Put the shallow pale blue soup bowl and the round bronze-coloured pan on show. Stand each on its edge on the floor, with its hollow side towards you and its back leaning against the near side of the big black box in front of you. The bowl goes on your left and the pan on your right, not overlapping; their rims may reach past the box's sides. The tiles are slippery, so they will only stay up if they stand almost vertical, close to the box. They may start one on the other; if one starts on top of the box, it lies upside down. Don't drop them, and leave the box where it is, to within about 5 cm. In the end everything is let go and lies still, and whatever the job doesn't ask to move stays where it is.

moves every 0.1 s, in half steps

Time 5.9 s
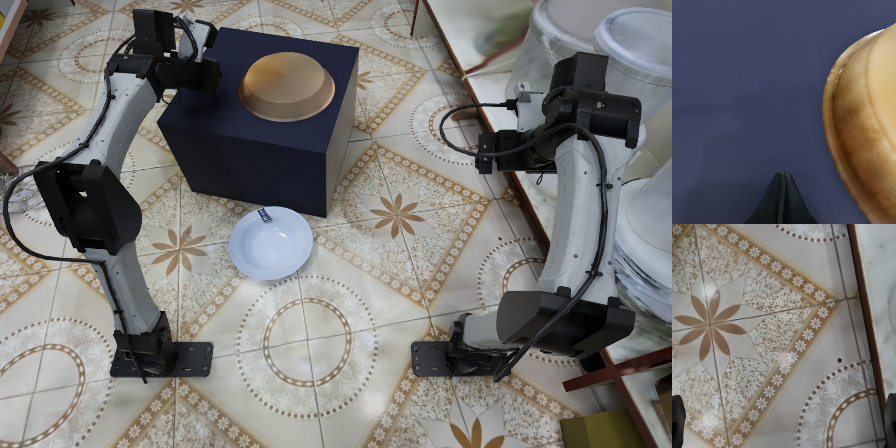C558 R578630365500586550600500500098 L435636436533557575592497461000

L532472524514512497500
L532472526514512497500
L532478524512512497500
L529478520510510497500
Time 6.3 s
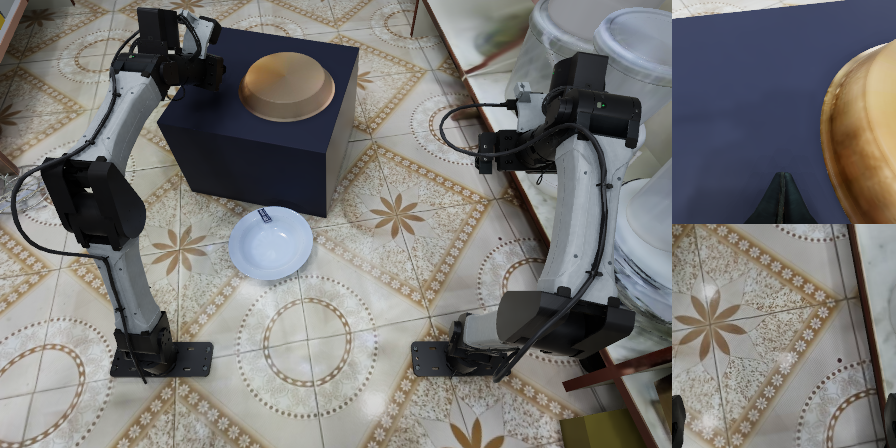C558 R578630365500586550600500500098 L438636440535554577591498459000

L529476518510510497500
L527474518510510497500
L527476518510510497500
L527478516510510497500
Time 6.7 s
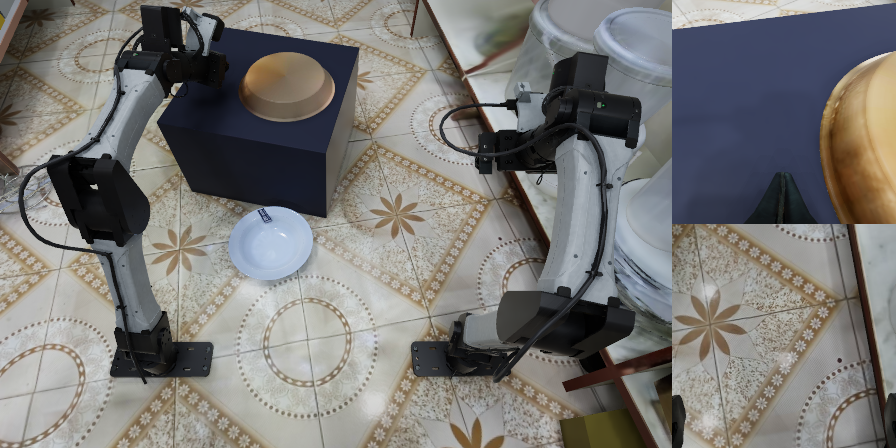C558 R578630365500586550600500500098 L439635442537552577591499458000

L525480510508510497500
L523478506508510497500
L520476505508508497500
L518476503508508497500
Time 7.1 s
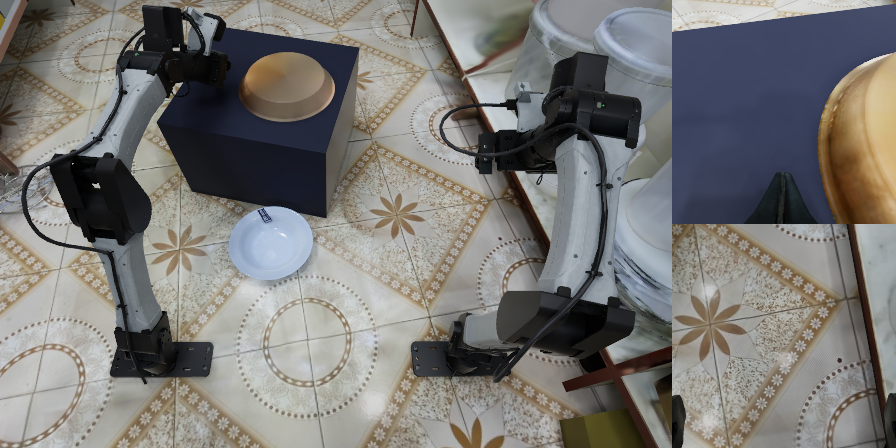C558 R578630365500586550600500500098 L440635443537552577590498457000

L518478503508506497500
L518478503508506497500
L518480503506506498500
L518482501506506498500
